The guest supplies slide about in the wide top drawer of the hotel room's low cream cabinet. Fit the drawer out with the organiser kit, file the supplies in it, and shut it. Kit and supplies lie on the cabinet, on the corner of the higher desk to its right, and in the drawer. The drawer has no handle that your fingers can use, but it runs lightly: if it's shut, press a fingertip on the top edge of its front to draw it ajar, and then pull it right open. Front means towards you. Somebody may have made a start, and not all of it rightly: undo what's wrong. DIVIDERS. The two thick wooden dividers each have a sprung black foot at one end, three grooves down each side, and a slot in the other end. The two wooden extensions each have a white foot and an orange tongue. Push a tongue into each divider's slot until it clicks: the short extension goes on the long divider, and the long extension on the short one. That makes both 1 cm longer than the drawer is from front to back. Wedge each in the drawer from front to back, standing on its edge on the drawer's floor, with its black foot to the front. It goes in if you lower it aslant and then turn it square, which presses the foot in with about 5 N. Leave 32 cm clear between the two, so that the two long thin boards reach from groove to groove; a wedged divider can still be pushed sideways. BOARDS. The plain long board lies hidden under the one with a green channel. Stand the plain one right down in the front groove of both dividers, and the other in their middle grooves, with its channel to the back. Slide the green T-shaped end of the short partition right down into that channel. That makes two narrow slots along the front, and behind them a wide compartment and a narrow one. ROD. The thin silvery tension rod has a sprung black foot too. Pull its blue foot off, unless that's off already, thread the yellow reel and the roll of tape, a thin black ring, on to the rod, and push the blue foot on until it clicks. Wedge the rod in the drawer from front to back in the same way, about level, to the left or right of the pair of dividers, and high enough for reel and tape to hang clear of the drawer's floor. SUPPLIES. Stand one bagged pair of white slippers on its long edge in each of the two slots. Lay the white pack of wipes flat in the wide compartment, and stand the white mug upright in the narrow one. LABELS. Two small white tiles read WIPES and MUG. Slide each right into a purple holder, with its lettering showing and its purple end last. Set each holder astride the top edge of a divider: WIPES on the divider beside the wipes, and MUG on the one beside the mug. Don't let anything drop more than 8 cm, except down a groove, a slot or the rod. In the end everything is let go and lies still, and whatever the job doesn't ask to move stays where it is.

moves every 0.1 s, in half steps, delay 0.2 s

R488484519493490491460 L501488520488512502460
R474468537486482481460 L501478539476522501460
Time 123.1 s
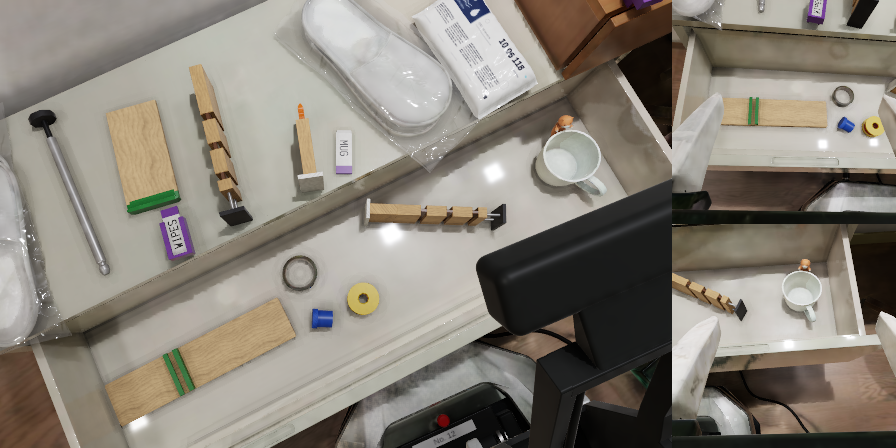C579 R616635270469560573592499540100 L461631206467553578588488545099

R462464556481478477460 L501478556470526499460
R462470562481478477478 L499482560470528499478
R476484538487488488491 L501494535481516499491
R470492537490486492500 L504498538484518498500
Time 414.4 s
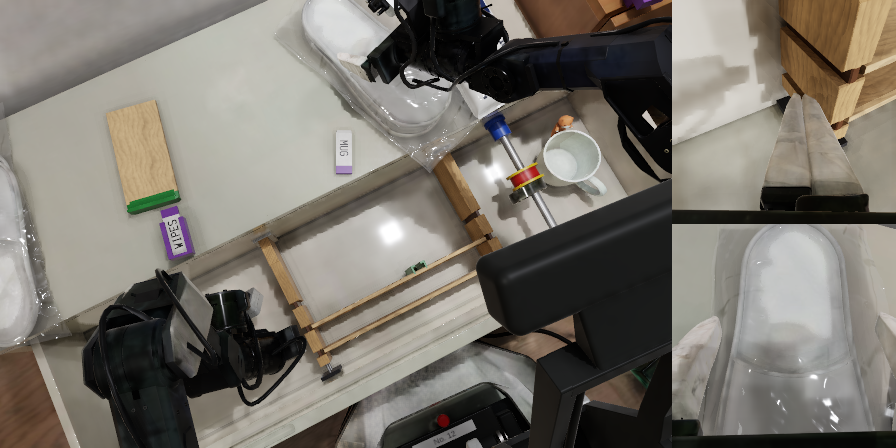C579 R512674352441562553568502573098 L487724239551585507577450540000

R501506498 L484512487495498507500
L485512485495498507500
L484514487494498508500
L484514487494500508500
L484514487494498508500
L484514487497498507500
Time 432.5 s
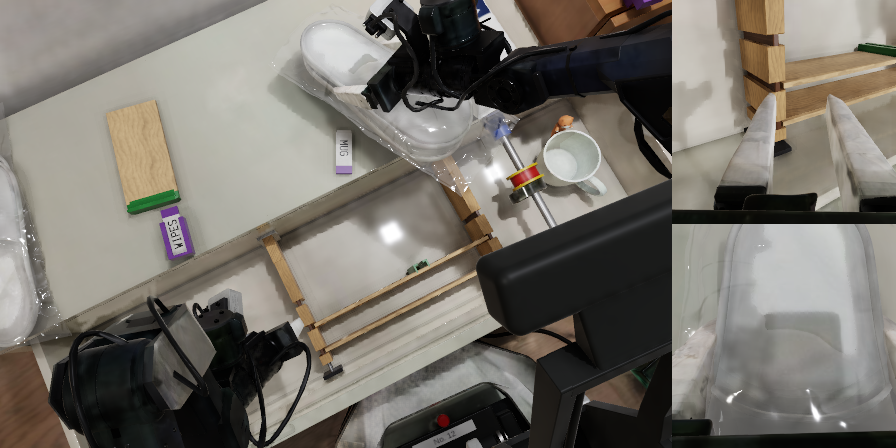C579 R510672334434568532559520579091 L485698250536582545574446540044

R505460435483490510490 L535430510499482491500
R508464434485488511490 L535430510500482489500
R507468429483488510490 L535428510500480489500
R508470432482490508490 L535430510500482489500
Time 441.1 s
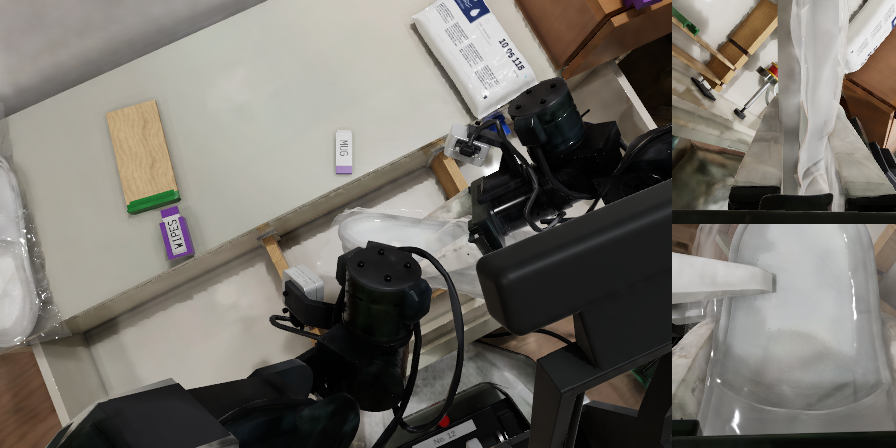C579 R527649272420549465520576561099 L518647269522574563503435576021

R534510559513514484500 L501550477471484501490
R527520572515518478500 L504558474468484500490
R522522574517520479500 L505556478470486500490
R513514557514514486500 L503538486480490501490
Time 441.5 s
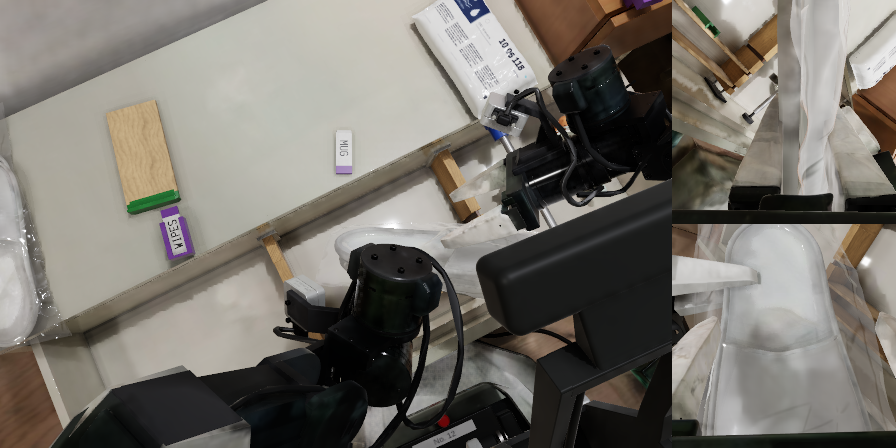C579 R536649283423559475532569564099 L517655265516583553496447585021

R514516555512514486500 L503538486480490501490
R517522565515516480500 L504546480474486500490
R512520555513514484500 L503536486478488500490
R512522555511514485500 L505540483477490499490
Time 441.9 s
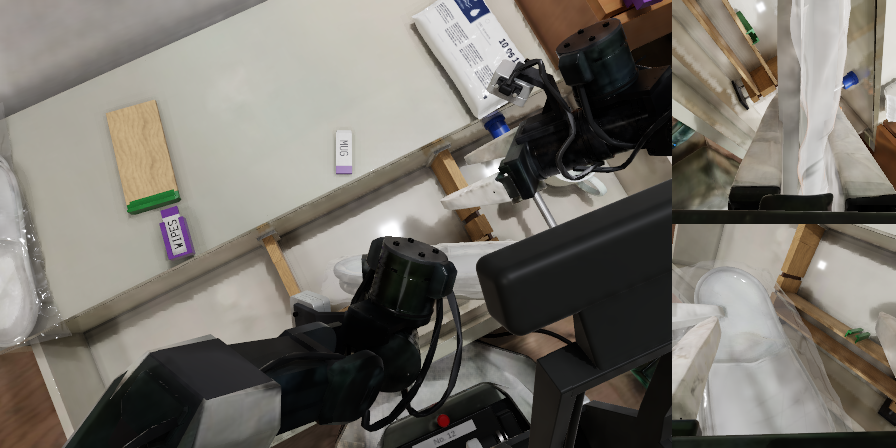C579 R539651295429570491547557567099 L517664262511591540487462591021

R518528561513516479500 L504544480475486498490
R515524554511514483500 L504538484478488500490
R513522553511514485500 L506542481477490499490
R517526563515516480500 L506546481475486498490
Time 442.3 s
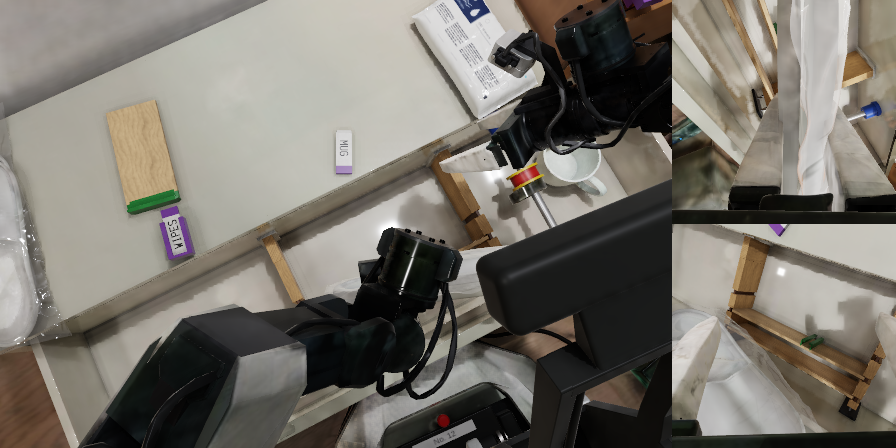C579 R541655306437577504560546566099 L517672258508596525479477595021

R515522554511514483500 L502536486478488500490
R513522553511514485500 L503540482477490499490
R517526563515516480500 L506544479475486498490
R515524554511514483500 L504538484478488500490
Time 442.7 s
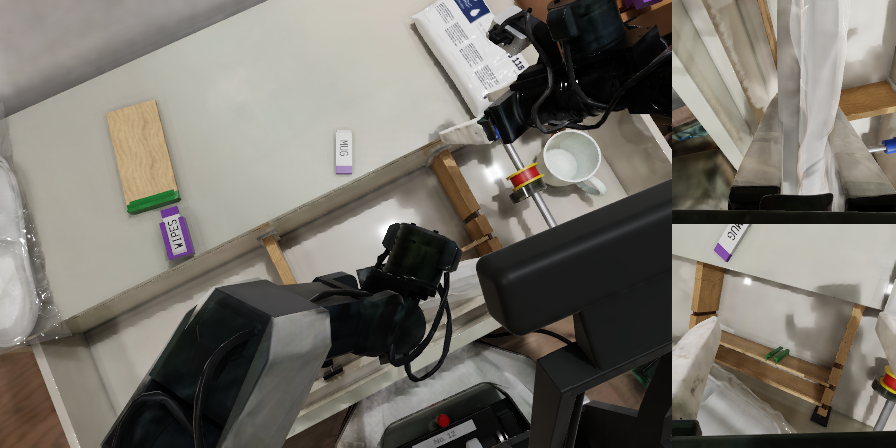C579 R544659317447583517571532563099 L518680254507599510470492595021

R514524551511514485500 L504542480477488499490
R518526561513516479500 L505546478473484498490
R516524552511512483500 L502538484478488500490
R513522553511512485500 L503546486485494500490
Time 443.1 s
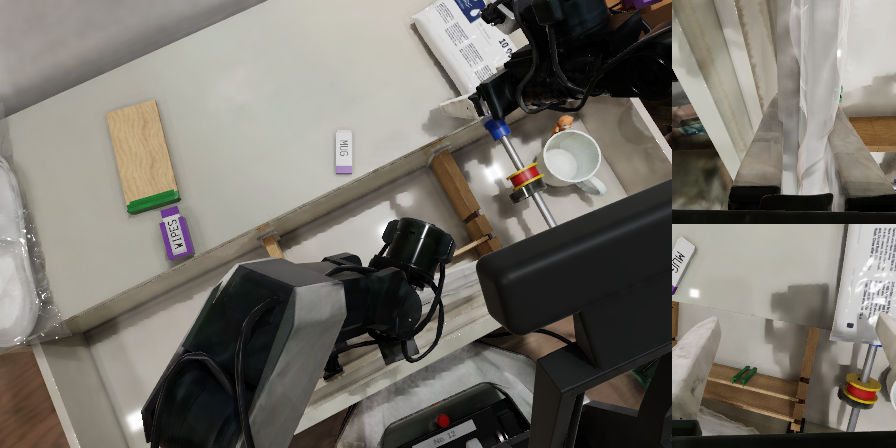C579 R547662327459586529579519558099 L518687250507600496461506592021

R516522556511514483500 L505550489487494499490
R515522554511514485500 L501548492487494499490
R509516530506508490500 L502530494492496499490
R508514523506506492500 L503510499
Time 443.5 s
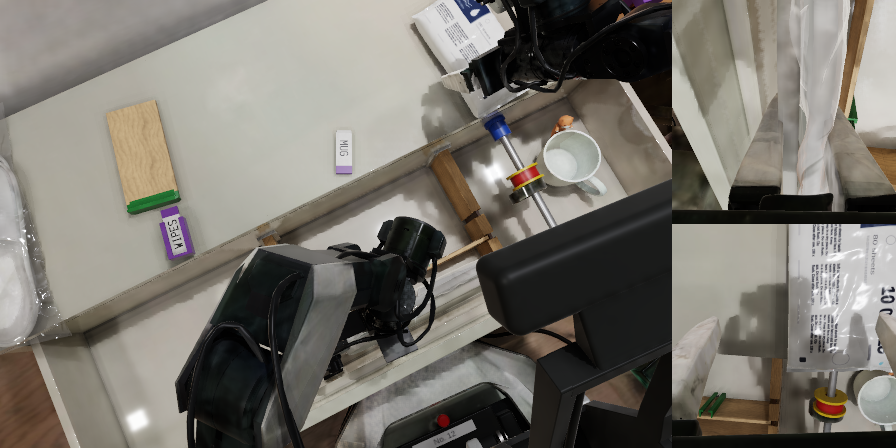C579 R550666338472587539586505551099 L518696248507599486456516589021

R509514525506506492500
R509514525506506492500 L504498500
R511514522503506493500 L504498500
R508512518503504493500
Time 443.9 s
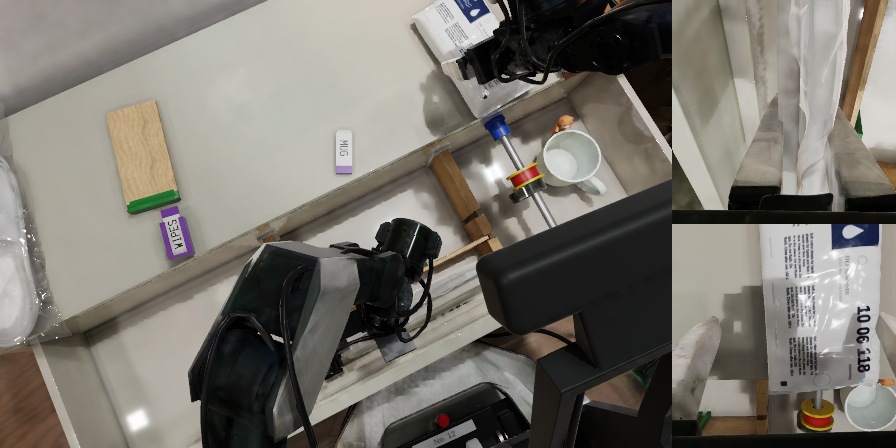C579 R551667343479587545588498547099 L518699247507598484455518588021

R508510518503504493500
R507510516502504494500
R507510514502504494500
R507510514502504494500
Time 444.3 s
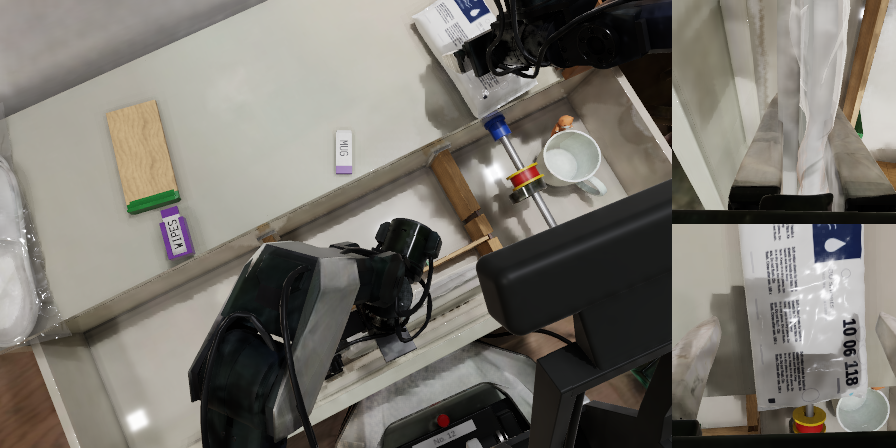C579 R552669347484586548590493544099 L518699247508598484455518588021

R505510509
R505508504
R504506500
R504504500
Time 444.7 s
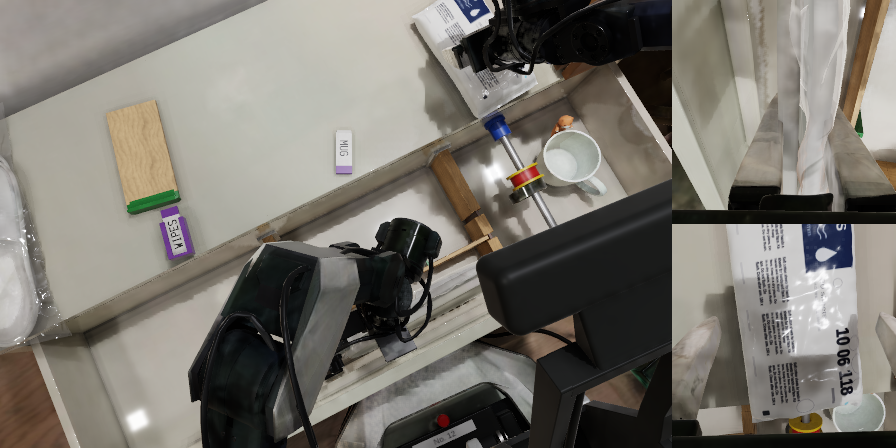C579 R552669348486586549590491542099 L519699247508598484455518587021

R504504500
R504504500
R504504502
R504504502
R504504500
R504506500
R504504500
R504504500
R504504502
R504504502
R504504500
R504506500
R504506500
R504504500
R504504500
R504504502
R504504502
R504506500
R504506500
R504504500
R504504500
R504504502 L497506497
R504504502 L495510496
R504506500 L493514491
R504506500 L492516493
R504504500 L491516490
R504504500 L494512493
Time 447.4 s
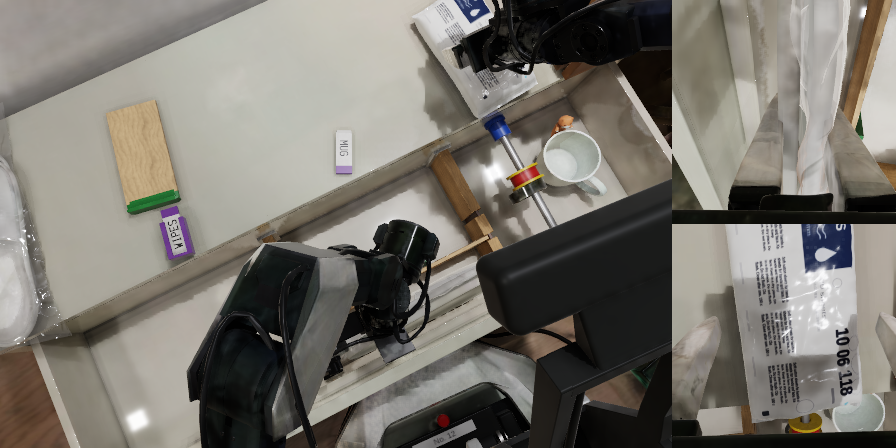C579 R552669349486586549590491542099 L518700247508598484455518587021

R504504502 L497514492
R504504502 L500518494
R504506500 L501520492
R504506500 L501522492
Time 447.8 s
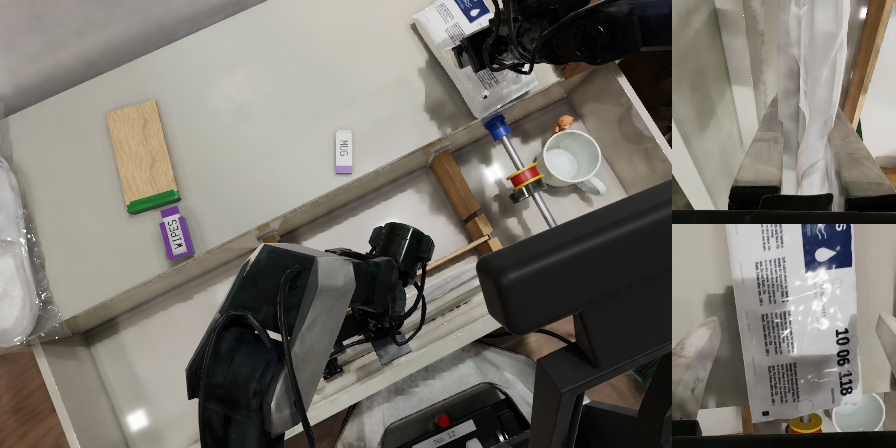C579 R552669349486586549590491542099 L517702246508598484455518587021

R504504500 L500520494
R504504500 L499516493
R504504502 L500516496
R504504502 L500518496
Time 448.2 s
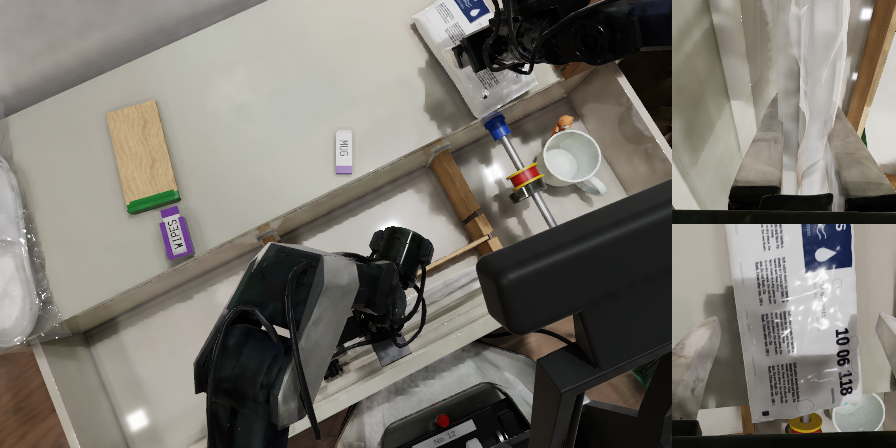C579 R552669349486586549590491542099 L518705245508598484455518587021

R504506500 L500520494
R504506500 L500520494
R504504500 L500520496
R504504500 L500516496
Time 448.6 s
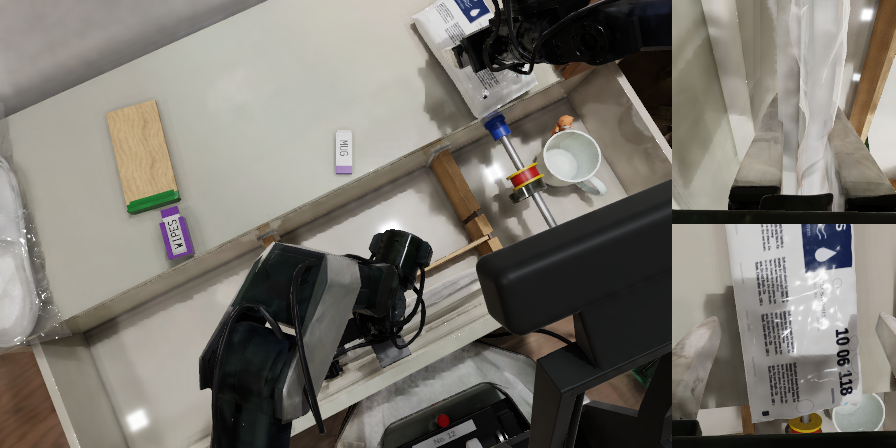C579 R552669349486586549590491542099 L518707245508598483455518587021

R504504502 L500516496
R504504502 L502518496
R504506500 L500520496
R504506500 L500520496
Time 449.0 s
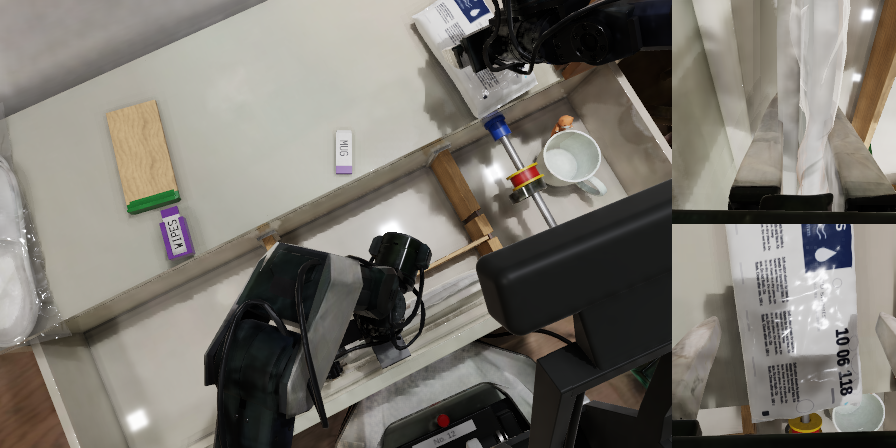C579 R552669349486586549590491542099 L518709244508598483455519587021

R504504500 L501520498
R504504500 L501516498
R504504502 L501510498
R504504502 L499506497
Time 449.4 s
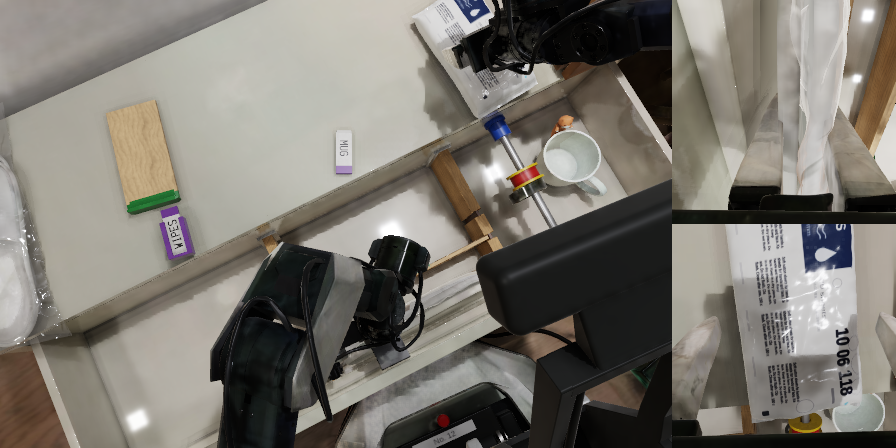C579 R552669349486586549590491542099 L518713244508598483455519587021

R504506500 L499504497
R504504500 L499504497
R504506500 L499504497
R504504500 L499504497
R504504500 L501504498
R504504502 L499504497
R504504502 L499504497
R504506500 L499504497
R504504500
R504506500
R504504502
R504504500
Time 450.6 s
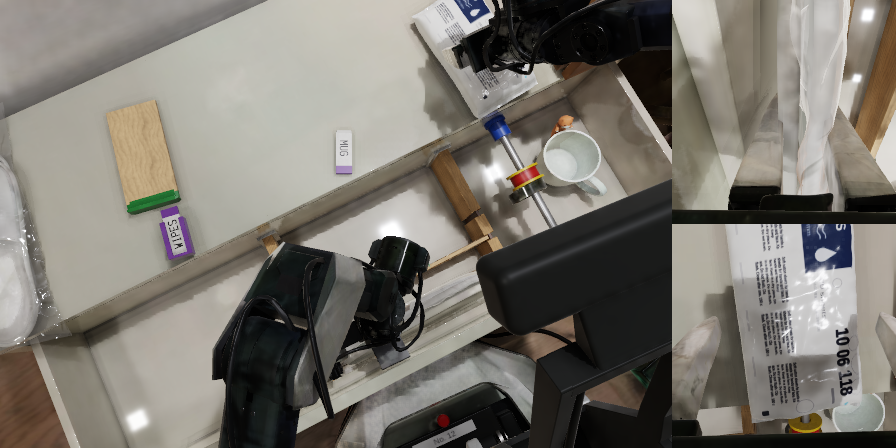C579 R552669349486586549590491542099 L518713244508598483455518587021

R504506500
R504504500
R504504500
R504504502
R504504502
R504504500
R504506500
R504504500
R504504500
R504504502
R504504502
R506526507
R507546509499498497500
R507554509
R507536505
R502524505
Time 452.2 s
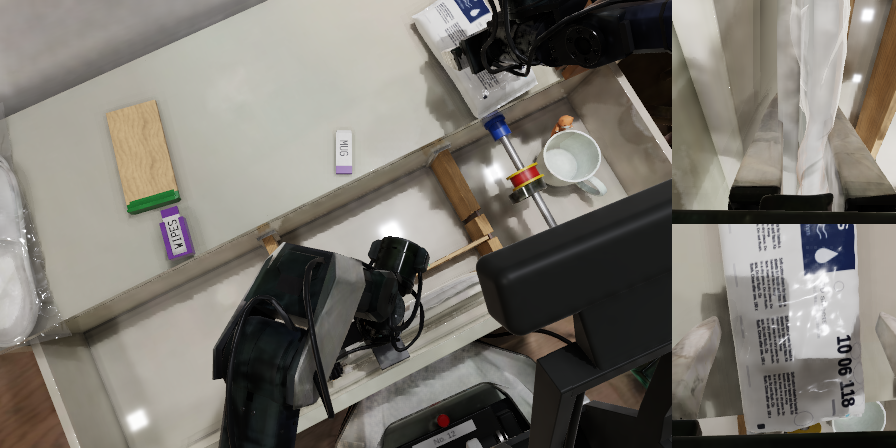C579 R553675350487586549590490543099 L518713244508598483455518587021

R501522509
R501522509
R505526504499498497500
R503522503
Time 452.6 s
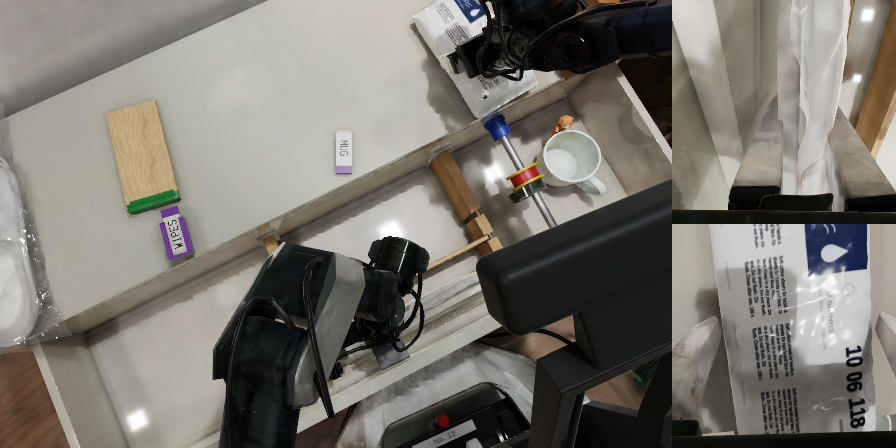C579 R553678351486586549590490543099 L518713244508598483455518587021

R501520507
R501518507
R502520505
R503514503
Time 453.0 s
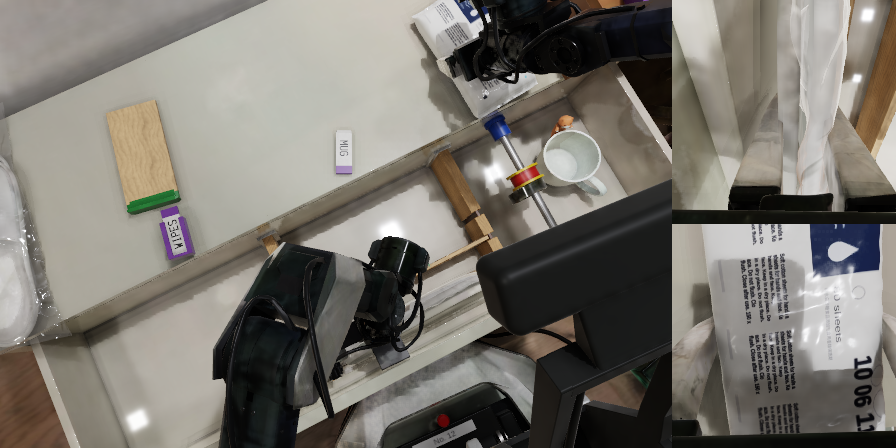C579 R553682352487586549589489544099 L518713244508598483455518587021

R504508502
R502504501500500500460
R502504501500500500460
R502504501500500500460
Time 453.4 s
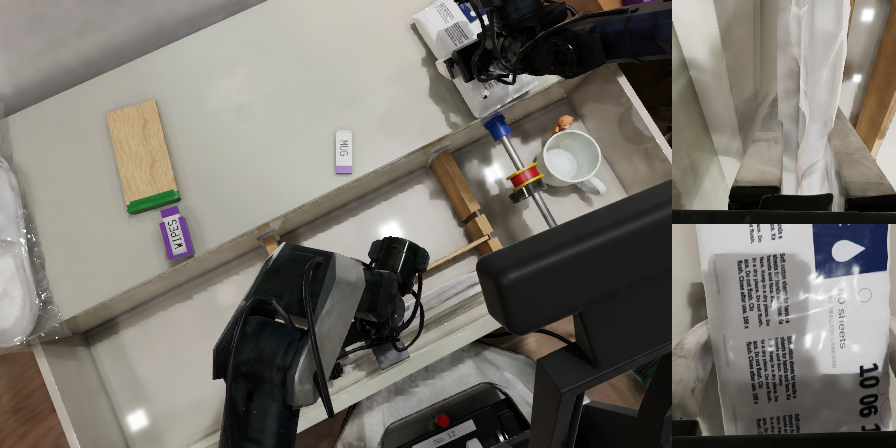C579 R553683352487586549589489543089 L518713244508598483455518587021

R502502501500500500460
R502502501500500500460
R504502502500500500460
R504504502
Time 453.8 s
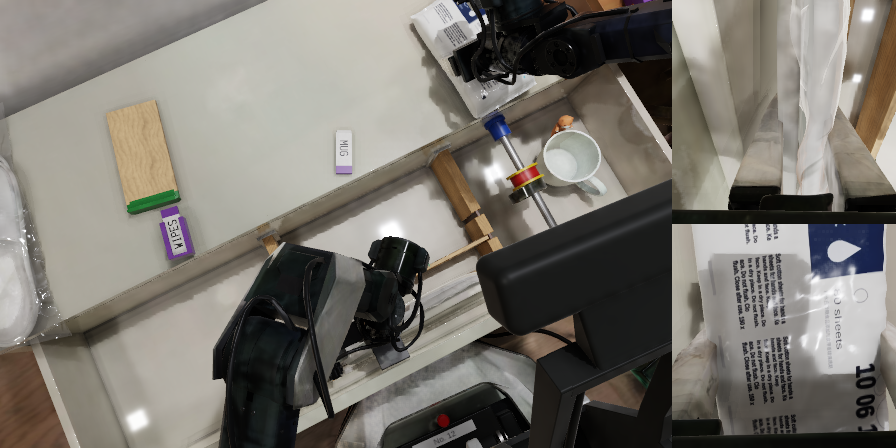C579 R553683352487586549589489543086 L518713244508598483455518587021

R502504501
R502504501
R504502502
R504502502
R504504502
R502504501
hold
R504502502
R504502502
hold
R502504501
R502504501
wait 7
L500500500499498502514
L500500500499500502513
L502500501500500500508
hold
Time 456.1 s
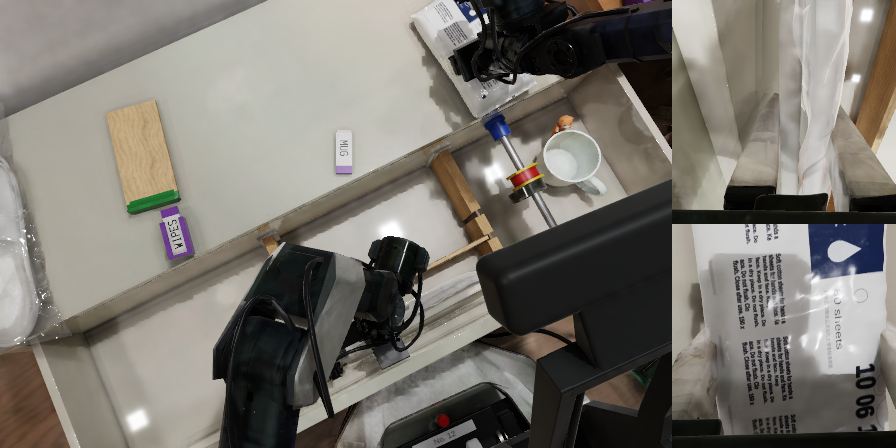C579 R553683352486586549589490543086 L518714244508598483455518587033

hold
hold
L499470508
L495440513
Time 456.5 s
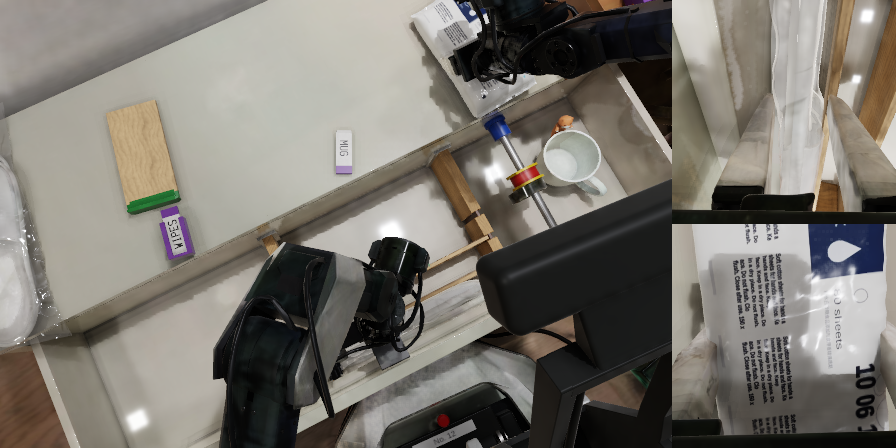C579 R553683352486586549589490543086 L518714244508598483455518587033

L496434516503500499500
L485448520507510503500
L473462513507522509500
L463472515509528515540
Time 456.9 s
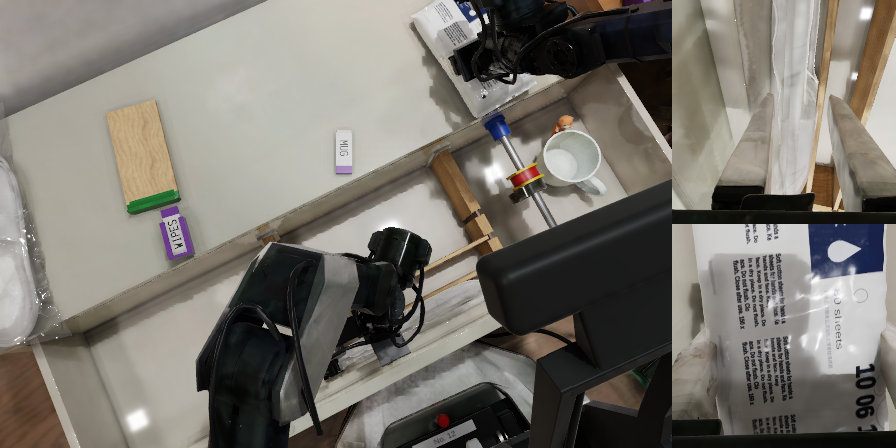C579 R553683352486586549589490543086 L517705246508598484455517588033

L460476523510532517540
R489474489499494497490 L457476530510532517540
R478448480499488497490 L456476534511530515525
R478452485500490500490 L472482527509516510512
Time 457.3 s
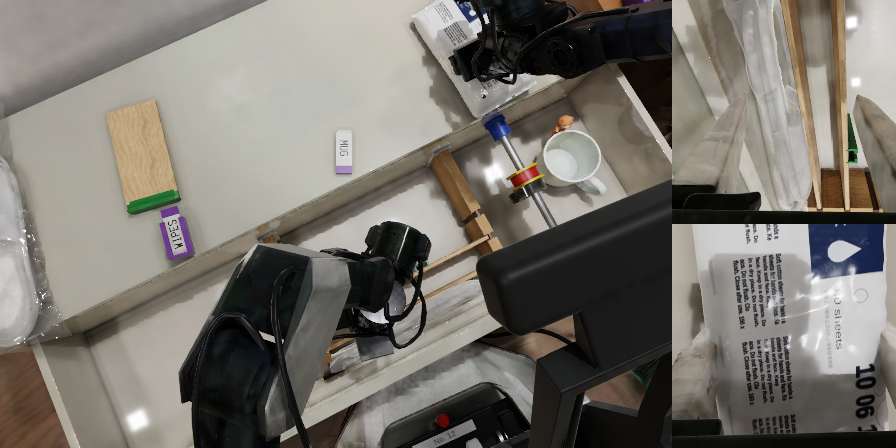C579 R553683352487587548589489544086 L509700250493599490477508597079

R462460478501484503490 L473482528507512509500
R450468464502476501490 L465480533508520512500
R445472456500476500490 L465480533508520512500
R447470450500474500490 L463476539509518510500
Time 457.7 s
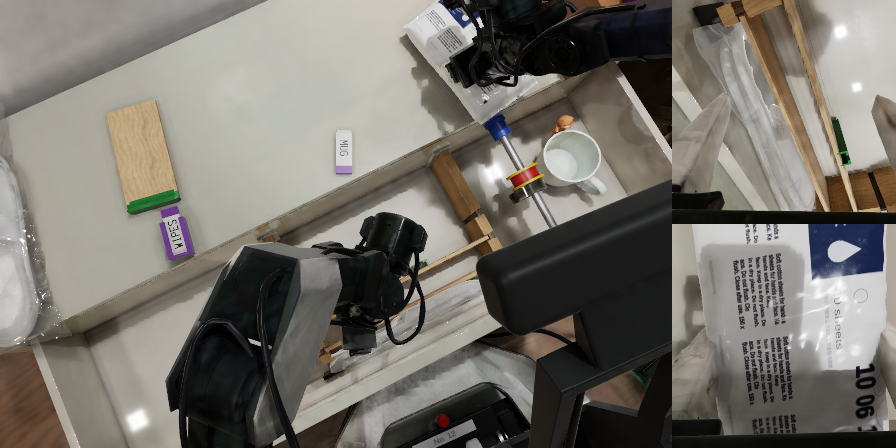C579 R549680347485588545584487553086 L504697254486599496490503599090

R452468448502472501490 L458476543511520511500
R455466451501476503490 L458476543511518511500
R457468446501476503490 L458476543510518513500
R460468440502472501490 L455474546510520513500
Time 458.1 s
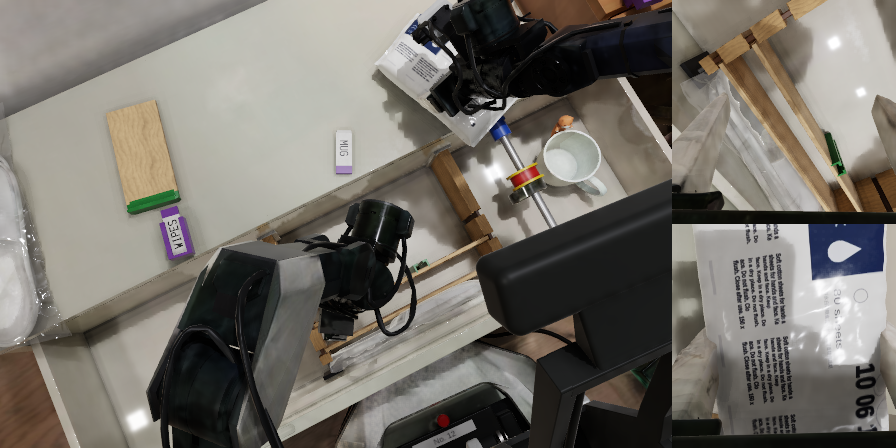C579 R539678335478589539570487570086 L495692261477597504508498600090

R463470442501474503490 L457476547511518511500
R465472442503476503490 L454474550511518511500
R467474439503474503490 L451472551510520513500
R469474440503474503490 L452472547513516512500
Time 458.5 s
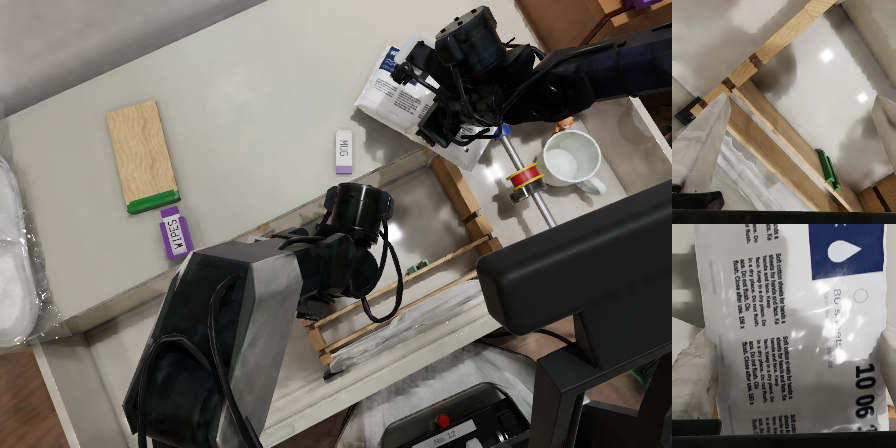C579 R533676323472590534556486582086 L488689269471595512526495596090

R470478440503474503490 L452472549513516512500
R469480438502472505490 L447472550510520513500
R472480441502476505490 L451476545508516512500
R474484442502476505490 L449476546510516513500
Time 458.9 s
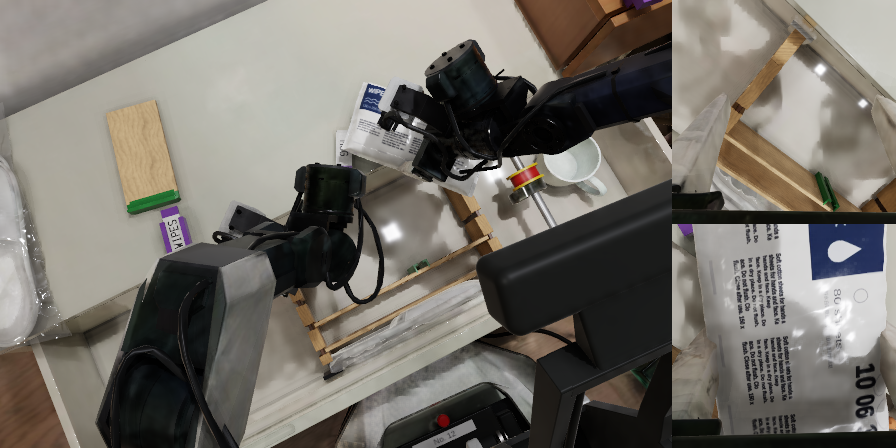C579 R528675310466590528538486591086 L479684279467591523542493590090

R472488441504472506490 L446474552512522513500
R474490446502476505490 L449476546511516511500
R474498446502476505490 L446478543509516510500
R473506446502472505490 L444480546511522511500
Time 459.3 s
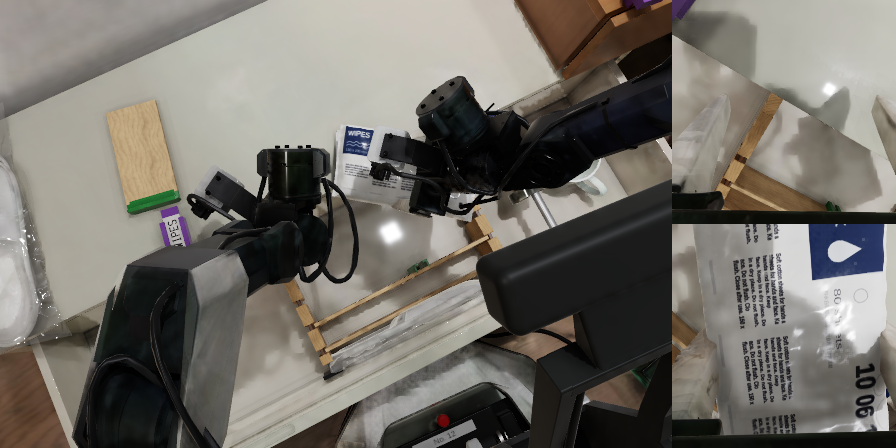C579 R524676298461589522521485597086 L469680288463587533555492583090

R476508449503474503490 L445478544511516511500
R475516451503474503490 L444478542511516511500
R470520453504472506490 L442480547510522513500
R471518460503476508490 L444482542510518513500
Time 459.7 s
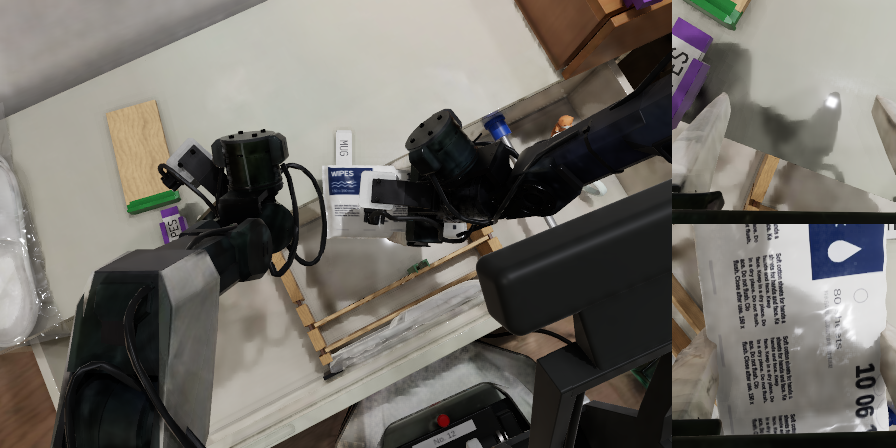C579 R519680289456589516503484599086 L460677296464583543569493572090

R469530464502476505490 L442486541511516511500
R465538468504474506490 L438488541510520513500
R467534476503478508490 L440490536508518512500
R465538486503478508490 L444494531509516510500
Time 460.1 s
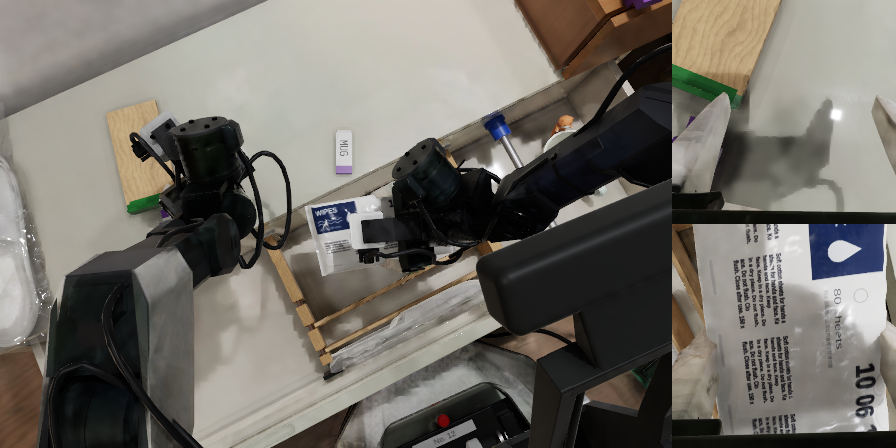C579 R515688281452587509484481597086 L450674305465577554580495559090

R462544493505478509490 L443494533509518510500
R461542501505482509490 L445498529508516512500
R472526499502488505490 L459498520505510509500
R479520504502494505490 L468500515504508506500
